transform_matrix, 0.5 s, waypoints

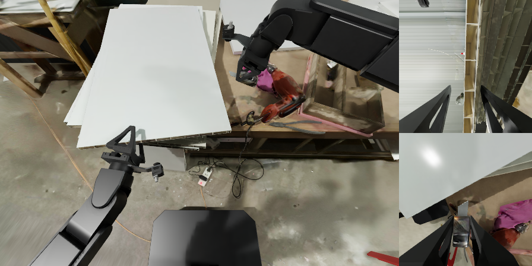R 618 -99 188, 9 31 -95, 94 -34 -2, 31. L 437 205 134, 99 -15 1, 1 1 -100, 56. Base. Camera 219 25 524, 50 0 -87, 0 -100 0
right matrix: 0.328 0.940 0.095 0.618 0.889 -0.341 0.305 -0.099 0.319 -0.016 -0.948 0.188; gripper: 0.031
left matrix: -0.145 0.009 0.989 0.437 -0.989 0.011 -0.145 0.205 -0.012 -1.000 0.008 0.134; gripper: 0.056
base: 0.000 0.000 0.000

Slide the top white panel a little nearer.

right matrix: 0.387 0.914 0.118 0.607 0.865 -0.405 0.298 -0.041 0.320 -0.013 -0.947 0.180; gripper: 0.000
left matrix: -0.145 0.006 0.989 0.437 -0.989 0.007 -0.145 0.204 -0.007 -1.000 0.005 0.133
